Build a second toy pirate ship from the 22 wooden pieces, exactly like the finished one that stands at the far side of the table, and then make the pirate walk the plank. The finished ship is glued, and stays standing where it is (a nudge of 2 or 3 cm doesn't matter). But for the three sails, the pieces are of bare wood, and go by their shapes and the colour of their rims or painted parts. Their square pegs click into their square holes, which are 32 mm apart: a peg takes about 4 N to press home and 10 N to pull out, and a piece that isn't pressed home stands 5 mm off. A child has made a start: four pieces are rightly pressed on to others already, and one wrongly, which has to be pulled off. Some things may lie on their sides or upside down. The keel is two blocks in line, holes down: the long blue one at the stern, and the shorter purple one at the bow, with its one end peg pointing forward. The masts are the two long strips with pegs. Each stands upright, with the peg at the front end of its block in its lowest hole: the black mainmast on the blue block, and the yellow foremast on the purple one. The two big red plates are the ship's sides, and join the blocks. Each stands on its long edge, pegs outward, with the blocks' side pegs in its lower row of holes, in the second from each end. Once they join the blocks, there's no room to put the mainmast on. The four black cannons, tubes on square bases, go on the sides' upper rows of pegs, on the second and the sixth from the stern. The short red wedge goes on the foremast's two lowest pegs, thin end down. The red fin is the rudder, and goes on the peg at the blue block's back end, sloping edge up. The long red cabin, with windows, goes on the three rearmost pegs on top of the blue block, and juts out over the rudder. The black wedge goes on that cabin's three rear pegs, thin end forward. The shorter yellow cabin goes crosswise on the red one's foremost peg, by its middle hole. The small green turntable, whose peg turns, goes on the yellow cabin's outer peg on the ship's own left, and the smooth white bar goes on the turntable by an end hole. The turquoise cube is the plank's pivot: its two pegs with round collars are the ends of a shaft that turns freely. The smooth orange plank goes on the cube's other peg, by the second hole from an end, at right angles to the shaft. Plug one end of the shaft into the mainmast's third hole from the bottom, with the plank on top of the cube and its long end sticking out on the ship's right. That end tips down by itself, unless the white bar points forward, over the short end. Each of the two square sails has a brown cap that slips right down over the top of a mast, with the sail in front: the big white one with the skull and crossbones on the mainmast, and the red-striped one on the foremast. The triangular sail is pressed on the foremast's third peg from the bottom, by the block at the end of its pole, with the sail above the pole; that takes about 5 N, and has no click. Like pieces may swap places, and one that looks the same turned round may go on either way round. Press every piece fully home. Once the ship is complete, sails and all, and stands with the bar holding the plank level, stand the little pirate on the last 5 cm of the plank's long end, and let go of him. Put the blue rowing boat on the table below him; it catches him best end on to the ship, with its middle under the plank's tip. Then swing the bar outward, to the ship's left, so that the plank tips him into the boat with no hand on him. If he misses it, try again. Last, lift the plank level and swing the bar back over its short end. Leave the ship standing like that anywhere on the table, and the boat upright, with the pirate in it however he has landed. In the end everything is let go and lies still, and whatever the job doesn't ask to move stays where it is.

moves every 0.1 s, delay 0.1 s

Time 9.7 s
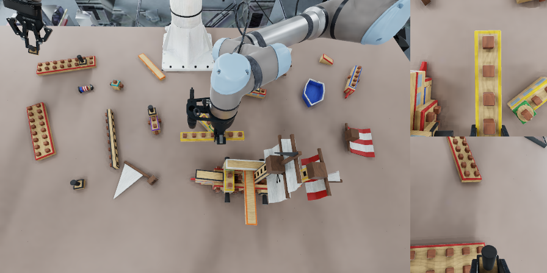C565 R324655418474577441409461488031 L513656320501600500496500600032

R531530501469478452490 L428555484
R526534505478482463490 L449557489
R519527508487487476490 L469543495
R511519507494492487490 L483529498
